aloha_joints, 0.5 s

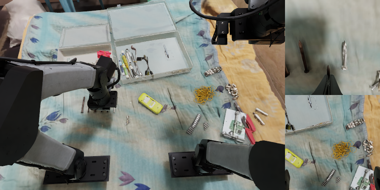R joints -13 76 97 -84 -5 -10, 271 -256 346, 47 -1 -88, -2 -100 0, 98. L joints -20 92 43 -39 0 -17, 228 126 36, 3 -2 -100, -5 -100 2, 3. Camera -41 3 629, 48 -4 -88, -5 -100 2
[-0.344, 1.598, 0.750, -0.686, 0.007, -0.294, 0.03, -0.227, 1.331, 1.697, -1.460, -0.094, -0.182, 1.00]

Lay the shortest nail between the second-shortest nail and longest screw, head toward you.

[-0.331, 1.650, 0.698, -0.540, -0.026, -0.333, 0.00, -0.227, 1.331, 1.697, -1.460, -0.094, -0.182, 1.00]
